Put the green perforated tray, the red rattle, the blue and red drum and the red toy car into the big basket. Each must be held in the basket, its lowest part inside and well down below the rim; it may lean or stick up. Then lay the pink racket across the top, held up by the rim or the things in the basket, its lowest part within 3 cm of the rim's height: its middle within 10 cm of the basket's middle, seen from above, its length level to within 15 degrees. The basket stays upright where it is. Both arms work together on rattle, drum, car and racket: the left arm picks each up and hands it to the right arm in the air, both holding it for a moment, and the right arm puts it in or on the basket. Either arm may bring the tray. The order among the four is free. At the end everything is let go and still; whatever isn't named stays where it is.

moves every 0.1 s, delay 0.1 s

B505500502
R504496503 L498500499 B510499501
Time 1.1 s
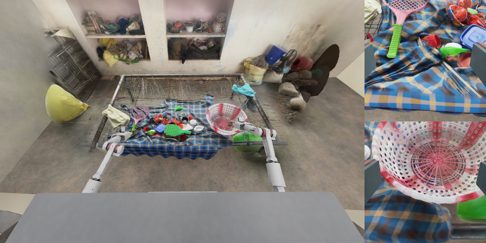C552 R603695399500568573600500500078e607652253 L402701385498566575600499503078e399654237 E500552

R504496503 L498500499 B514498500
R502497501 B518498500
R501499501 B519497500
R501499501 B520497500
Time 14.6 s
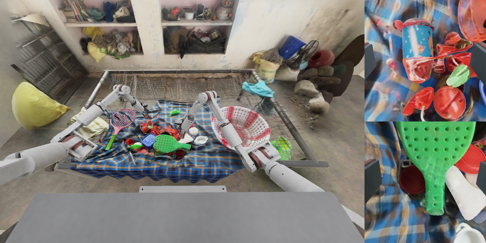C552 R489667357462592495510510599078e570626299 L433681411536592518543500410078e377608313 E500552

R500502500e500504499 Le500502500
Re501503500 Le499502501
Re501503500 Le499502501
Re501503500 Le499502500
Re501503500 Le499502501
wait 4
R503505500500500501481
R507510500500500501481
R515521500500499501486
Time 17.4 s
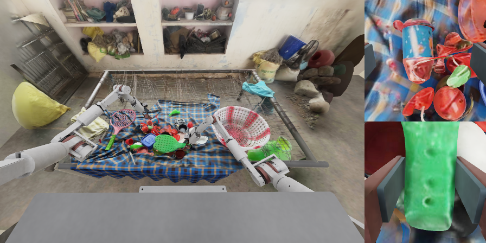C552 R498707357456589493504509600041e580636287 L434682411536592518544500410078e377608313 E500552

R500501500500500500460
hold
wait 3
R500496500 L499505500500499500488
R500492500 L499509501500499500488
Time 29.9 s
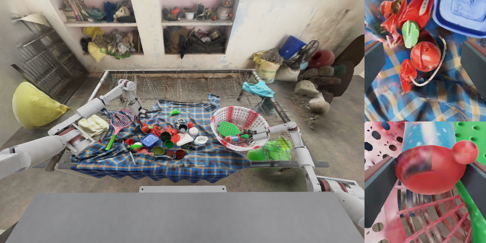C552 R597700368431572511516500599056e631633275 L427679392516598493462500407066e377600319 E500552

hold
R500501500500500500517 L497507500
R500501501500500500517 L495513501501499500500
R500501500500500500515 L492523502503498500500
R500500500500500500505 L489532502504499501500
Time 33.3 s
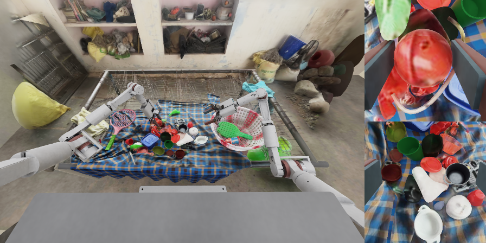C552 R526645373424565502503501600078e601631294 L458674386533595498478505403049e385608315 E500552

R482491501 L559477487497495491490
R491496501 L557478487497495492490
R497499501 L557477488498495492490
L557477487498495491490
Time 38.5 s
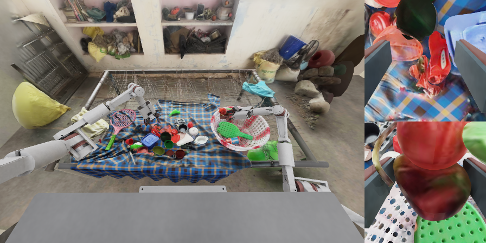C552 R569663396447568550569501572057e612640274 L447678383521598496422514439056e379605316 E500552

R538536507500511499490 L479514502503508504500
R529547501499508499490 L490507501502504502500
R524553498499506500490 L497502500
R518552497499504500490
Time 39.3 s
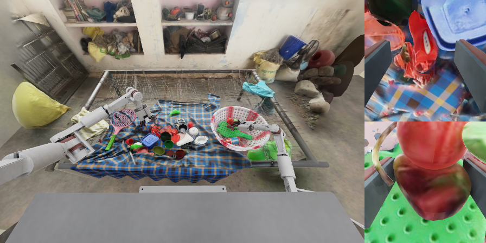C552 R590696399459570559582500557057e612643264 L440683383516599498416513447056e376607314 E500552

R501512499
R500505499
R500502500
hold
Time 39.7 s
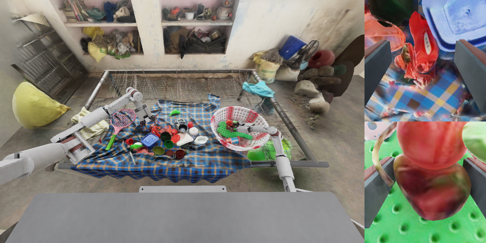C552 R590700399459570559582500557057e612644264 L440683383516599498416513447056e377607314 E500552

hold
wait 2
R500500500500500500517 L499506503
R500500500500500500517 L497511506
R500501500500500500515 L494520511
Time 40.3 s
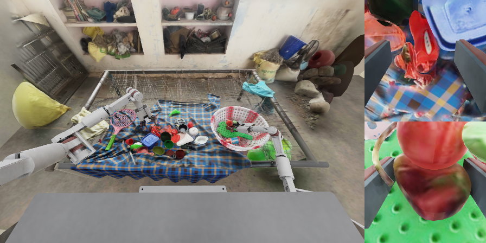C552 R590701399459570559582500557063e612644264 L440684384516599498416513448056e378608314 E500552

R500501500500500500505 L492528515
R501496499 L493533514499500501500
R502492497 L494534513
R502484494 L498531509
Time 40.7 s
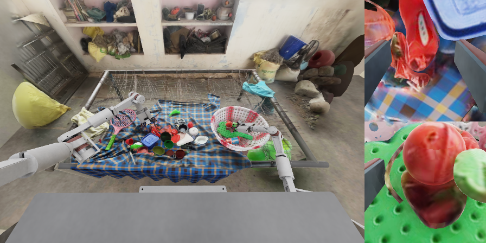C552 R590699399458570559582500557072e612644264 L437697389516599497415512448056e383608315 E500552

R501477491500498500500 L501529504
R491469489500492500500 L503524500
R482464488500488499500 L503520499
R470462488500483499500 L503514500
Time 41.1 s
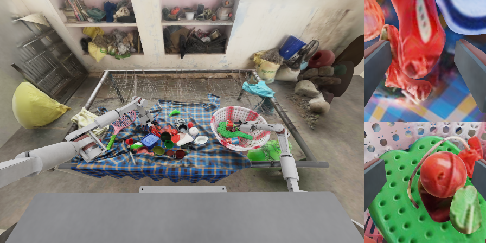C552 R588689394454570555577502563072e615643264 L437707392516599497415512448056e389608316 E500552

R460461488500479499500 L502509499
R461464490501481500500 L501504500500500500460
R465469491501483500500 L500502500500500500460
R475479494500487499500 L499501500500499500460
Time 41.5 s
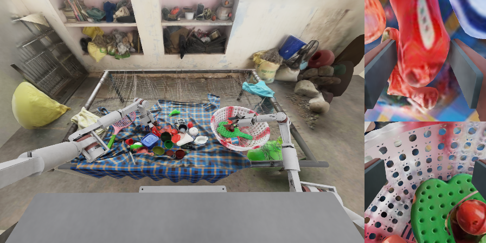C552 R572674388441570540557501582072e617640271 L439709393517599498415513449047e391609317 E500552

R484485498500492500500 L498502499500499500460
R492493499500496500500 L499502499499500501460
R498498500 L498502499
hold
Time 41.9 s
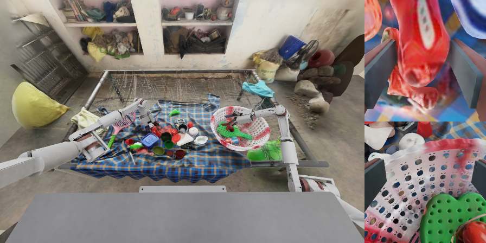C552 R567668387437570534548501588072e616638277 L439709393516599498415513448047e392608317 E500552

L499502499
L499502499
L498501499
L498501499
L499502499
L499502499
L498502499
R494496499500498500488 L498496500
R489491497500496499488 L498490500
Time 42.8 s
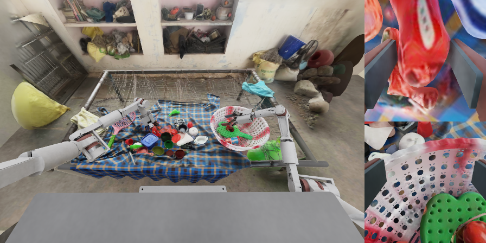C552 R566668387437570533547501588071e616638278 L439709392516599497415512448047e392608317 E500552

R478480495500491498491 L497479502
R468472493500487497500 L498469504500499499490
R459463492500483497500 L506462503500496498490
R454458491500481496500 L513460500498493498490
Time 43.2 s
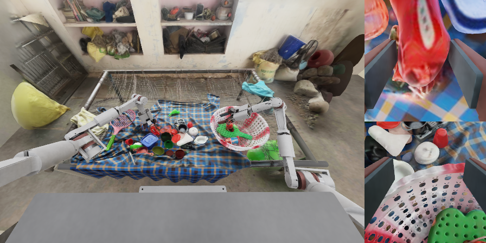C552 R556659384435573522533500594060e613634286 L438700392516599496416511447047e388607317 E500552

R452455492500480496500 L529462495496489496490
R452456490500480496500 L540465492495485494490
R457461492500483496500 L551468489494483493490
R462466493500485497500 L555470487493481492490
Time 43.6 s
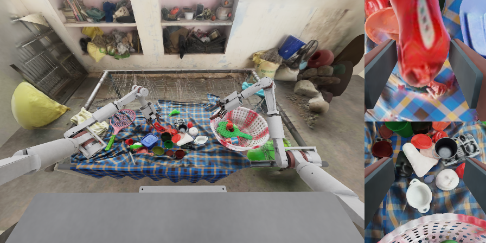C552 R536641379436577503505500600060e605624303 L451684389523597494429512431047e390605318 E500552

R473475495500489498500 L558470485493481492490
R483484497500493499500 L558471485493481492490e525513494
R492493499500497500500 L558471485493481492490e527514492
R497498500 L559471485493481491490
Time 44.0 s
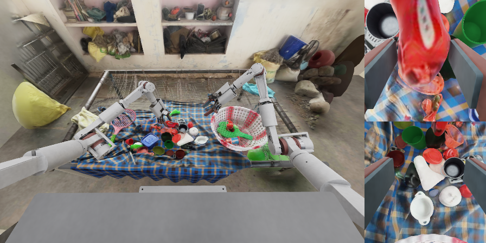C552 R527632377438578494490500600060e598616312 L475671384536593493455511412047e399608317 E500552

L558470485493481492490
L557471484493480492490
Re493501500 L551474486494483493490
Re492502500 L544478488495486494490
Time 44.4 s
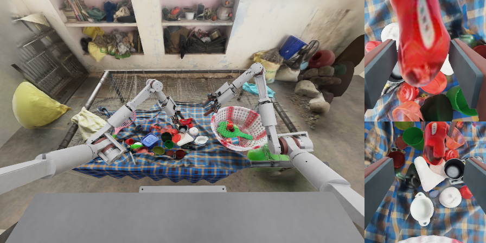C552 R526632377438579494490500599060e598616312 L499659378548587496484504401047e409613314 E500552

L532484492496490495490
L521490494498494497490e502500501
L509496498499497499490e496498503
hold
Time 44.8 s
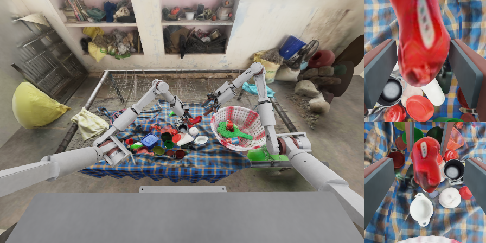C552 R526631377438578494490500599060e596616312 L511653374554584498498500400047e414614312 E500552

hold
hold
hold
hold
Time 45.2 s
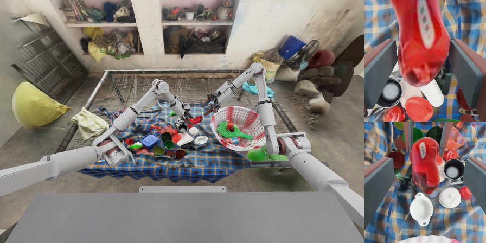C552 R526631377438578494490500599060e596616312 L511653374554584498498500400047e414614313 E500552

R500505500
R499510500
R497518499
R495524499500499499500
R493528498
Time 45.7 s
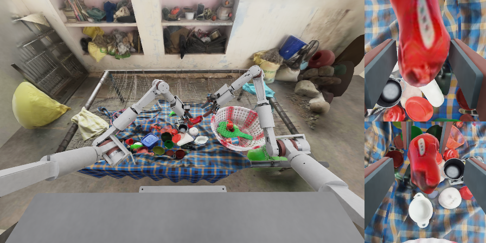C552 R525636377438578494490500599060e596618310 L511653374554584498498500400047e414614313 E500552

R491529498
R491525498
R490519498
R492512499
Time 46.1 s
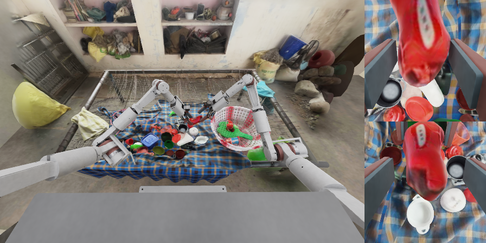C552 R522647377439579494489500599060e594621307 L511653374554584498498500400047e414614313 E500552

R495507499
R498503499499500500460
R500501499499500500460
R500501500500500500460
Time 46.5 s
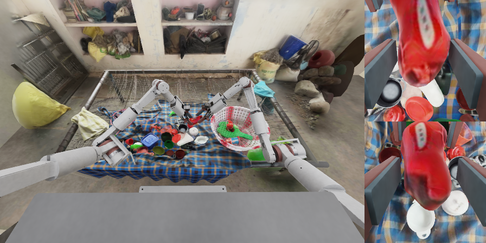C552 R520649376439579493489501599046e593622306 L511653374554584499498500400047e414614313 E500552

R500501501500500500460
R500500500500500500460
R500500500500500500460
hold
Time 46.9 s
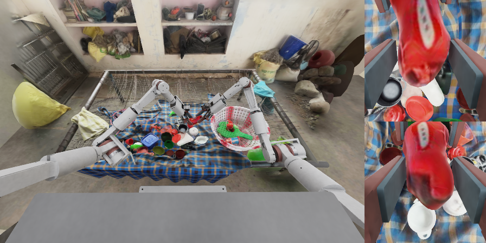C552 R520649376438579493489501599041e593622306 L511653374554584499498500400047e414614313 E500552

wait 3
L500500500500500500520
L500500500500500500520
L498498500500500500518
L496495500500500500505e489496505
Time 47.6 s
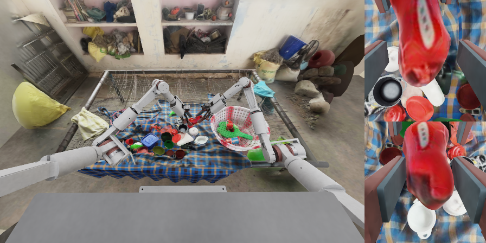C552 R520649376439579493489501599041e593622306 L511653374554584499498500400062e413613313 E500552

R508502502501503500490 L490487500e484493507
R515503504501505500490 L484481501
R531505506502510501490 L475480501500496500484
R543506509503514501490 L466482500500493501484
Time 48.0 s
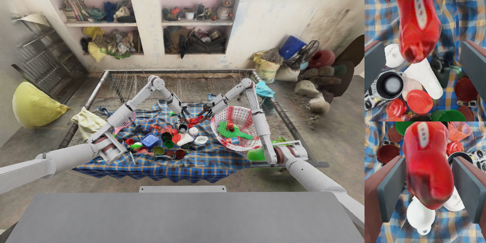C552 R524650377438579497494499600041e596624303 L506647374554584499498500400063e408612315 E500552

R557510511504518501490 L454494500500488502488
R565510514504521502490 L447504498499485503500
R568512513504522502490 L440513496498482504500
R567511513504521501490 L438516496499480503500
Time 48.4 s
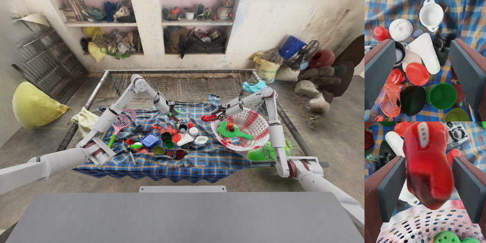C552 R548653383438576519522494597041e609632291 L486644374550586508517499402048e395617310 E500552

R568511512504521501490 L437518496499480503500
R568511513504522502490 L437518495499481504500
R568512512504522502490 L437518495498481504500
R567511512504521501490 L437518495498480504500
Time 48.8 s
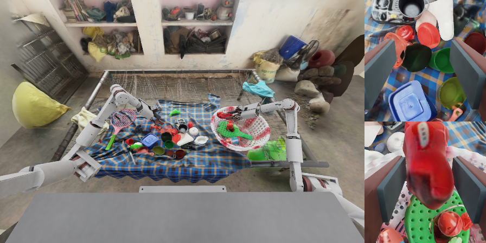C552 R576657390446573543552489585041e619637277 L460651372542589521546499411048e380625298 E500552

R563515510504519501490 L436518495499480504500
R558519509504518502490 L437518495499480503500
R548531505502515502490 L437518495499480503500
R540540503501512501490 L437517494498480504500
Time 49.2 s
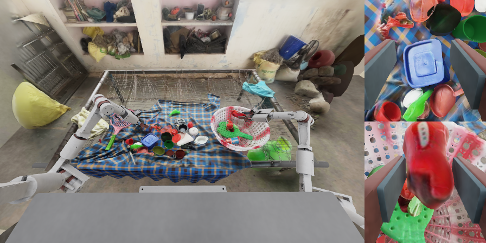C552 R601663395459568561574485566041e623640265 L433658371529591530570501429048e369630285 E500552

R531549500501509500490 L437517494498480504500
R524554498501506501490 L437517495499480504500
R517553497500504501490 L437518494499480504500
R513549498500504501490 L437518494498480504500
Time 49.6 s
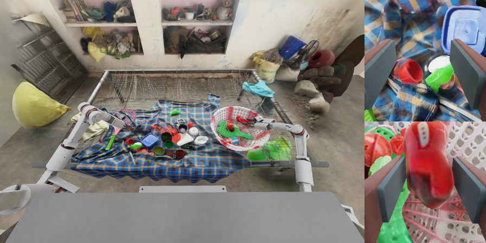C552 R614683396467567567581484556041e621642258 L406665368514593535588504453048e361633273 E500552

R507539498 L437517494498480503500
R504530498 L437516495499480503500
R501519500 L444515495499482503500
R500512500 L452514496499484503500
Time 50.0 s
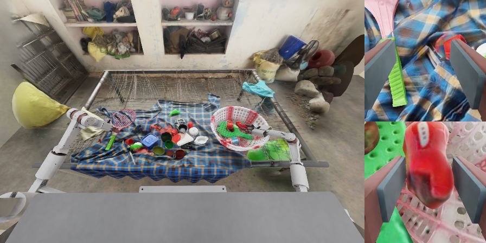C552 R618699395469567567583484554041e619644256 L381671366500594535598508480048e357634264 E500552

R499506500 L467510497499489502500
L479506497499493501500
L490503499500497501500
L497501500
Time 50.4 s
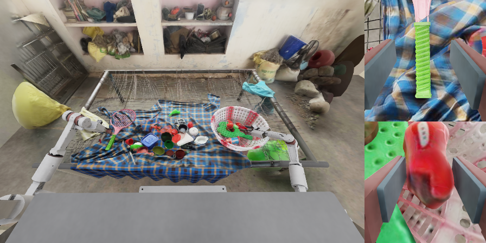C552 R617701395468567567583485554041e618644256 L368674365492594533599510494048e356634261 E500552

hold
Le504503501
Le504503501
hold
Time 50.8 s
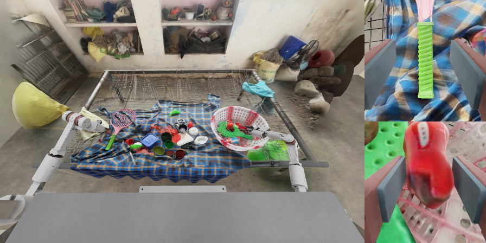C552 R617701395468567567583485554041e618644256 L367674365492594533599511494048e357635261 E500552

hold
hold
R500500500500501500517 L499507500
R500500500500501500517 L499514500
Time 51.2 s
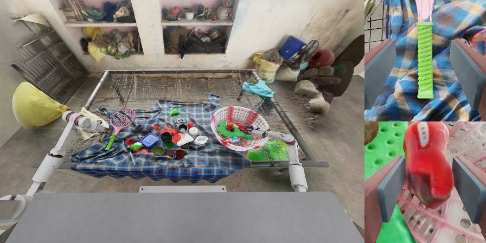C552 R617701395469567567583485554041e618644256 L367675365492594534599511494048e357635260 E500552

R500500500500500500515 L498527499499499500500
R501500500500500500505 L497536500
R501496498 L497541501
R502492496 L496543502
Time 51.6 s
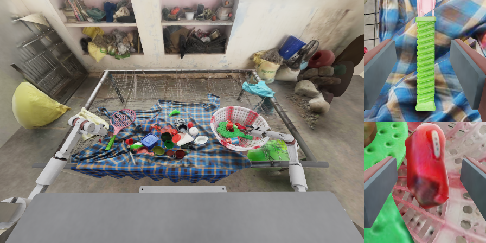C552 R617700395469567568583485554056e618644256 L366686366491594533599511496048e358637257 E500552

R501484494500499500500 L497535502
R500477491500498500500 L498527503
R490469490499493500500 L499517504
R481464489498488500500 L499510503
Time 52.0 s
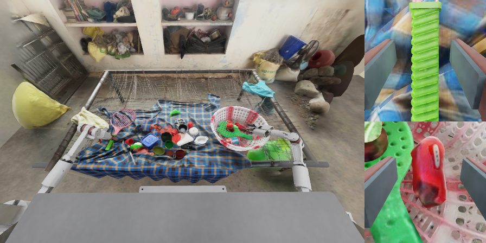C552 R616692392466567566581486556056e621643255 L365700367491594533599511496048e360638255 E500552

R470460491497483500500 L500505501500500499460
R461458493497478500500 L500502500499500499460
R463461496497479500500 L500501500499500500464
R467466497497482501500 L500500500500500500473e505503500
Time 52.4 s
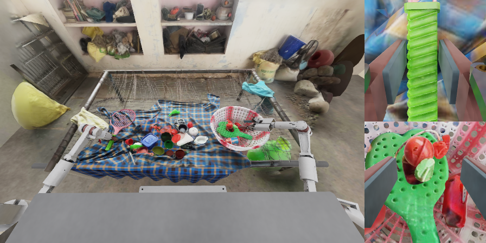C552 R602676387449569551563490577056e626640262 L365701368492594532599510495028e361638256 E500552

R476476498498488501500 L500500500500500500473
R485485499499493500500 L500501500500500500473
R493493500500496500500
hold
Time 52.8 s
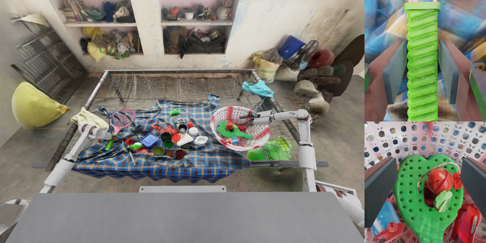C552 R593667386441570540550492587056e627636271 L365701368492594532599510495028e362639256 E500552

hold
hold
R495499499 L500496500
R490497499500499499500 L500492500
R481493498499497499500 L502485501
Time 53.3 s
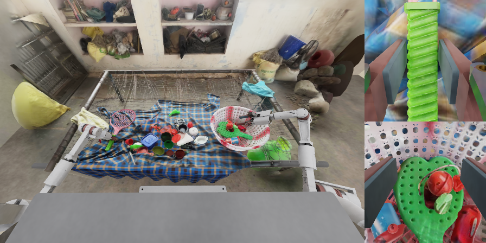C552 R592666386441570540549492587056e627636272 L365701367492595532599510495028e362638256 E500552

R473491497499496499500 L504479501500501500490
R463487497499495498500 L511472504500505500490
R456486496498494498500 L517467505500507500490
R448482496499493497500 L527462508500510499490
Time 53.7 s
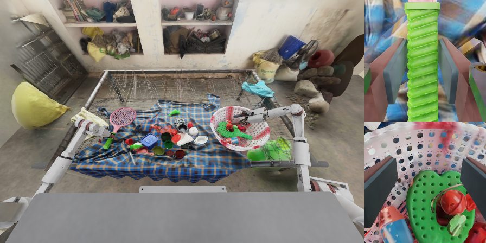C552 R579662384440572534543493590056e623636276 L368691368493595531599510491027e361637260 E500552

R443480495499492497500 L534459509500513499490
R441479494498491498500 L544459512500516499490
R441479494498492497500 L551461513500518498490
R440478495498492497500 L555462514500520498490
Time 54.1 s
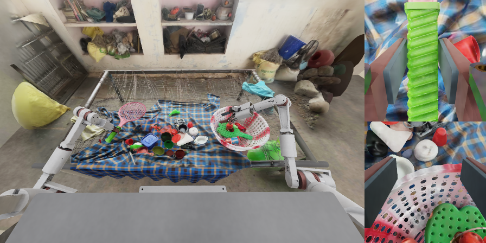C552 R556654381440576525533495594056e613634285 L384675371501595530595508471027e360633271 E500552

R440478495498491498500 L556463513499521498490
R441478495499492498500 L558468511499522498490
R441479494499492497500 L560472510499522498490
R440479493498491497500 L563477506499524498490
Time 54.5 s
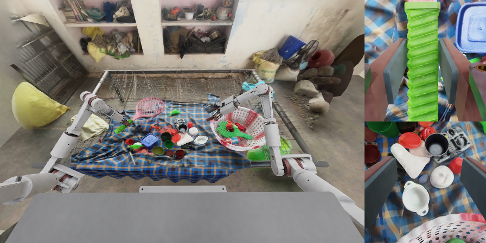C552 R532646379441579516521496598056e600630296 L408661376513596526581504442027e365627286 E500552

R440478494498491497500 L564480505499525497490
R445480495498493498500 L566486502498525497490
R451482495498493498500 L567490500499526498490e533488530
R460486495499494498500 L568492498499527498490
